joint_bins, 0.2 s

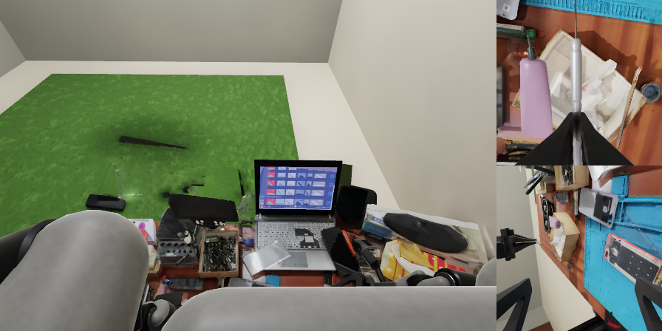R joints 36 48 11 -113 52 63 -46, 261 -174 182, 14 86 -50, 0 -50 -87, 89. L joints 14 80 -45 -126 -17 28 -27, 204 226 143, 0 -21 -98, -100 -8 2, 6. Torso joints 433. Base. Camera 64 60 864, 70 0 -72, 0 -100 0

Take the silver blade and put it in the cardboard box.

128 128 128 128 128 128 128 254 129 129 128 131 121 124 128 0 128 128 128 128
